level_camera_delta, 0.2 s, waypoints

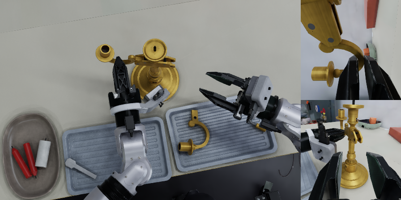R 111 681 192, -92 1 40, 40 0 92, 31. L -65 714 245, -17 -3 98, -11 99 1, 8. Camera 822, 0 97 23, 100 0 0

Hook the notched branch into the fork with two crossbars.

R500500500500500500501 L505505500499501486492
